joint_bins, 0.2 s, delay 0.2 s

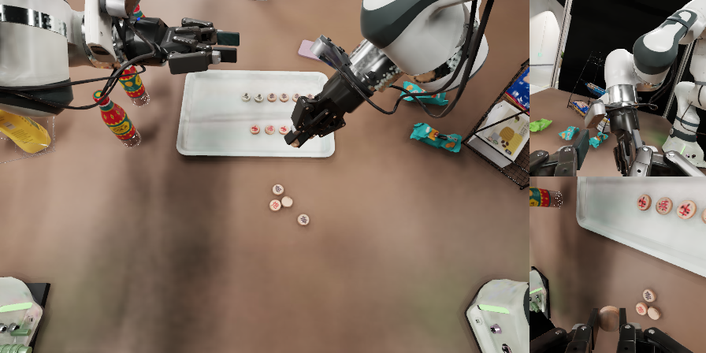R joints 20 10 22 -133 60 137 -24, 328 -75 160, -30 60 -74, 16 -73 -66, 24. L joints -19 7 -11 -136 -112 109 131, 409 47 319, -2 -100 -2, -96 1 27, 49. Camera 0 0 700, 41 -2 -91, 0 -100 2

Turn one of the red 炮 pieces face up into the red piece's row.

121 128 128 130 154 117 117 0 128 128 128 128 129 128 128 143
